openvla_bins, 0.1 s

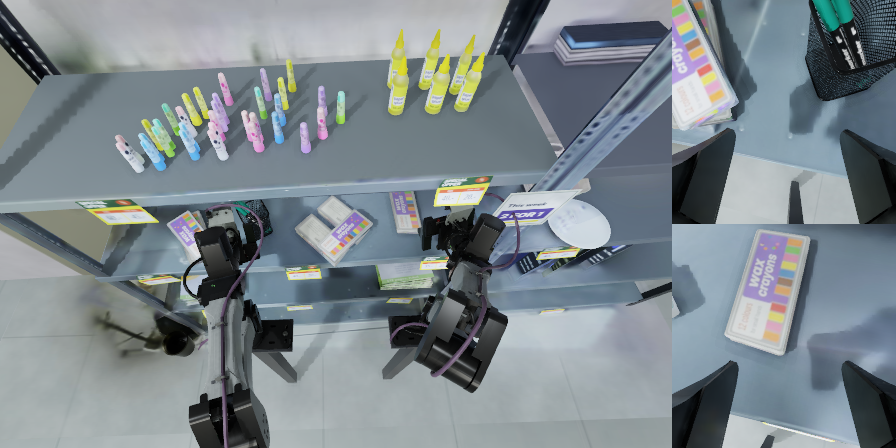R 279 7 920, -26 -55 79, 96 -24 15, 86. L -280 57 888, -23 -45 86, 97 -19 16, 86. Camera 880, -1 -52 -85

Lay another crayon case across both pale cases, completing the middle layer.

128 128 128 128 128 128 255 117 124 126 132 121 121 255
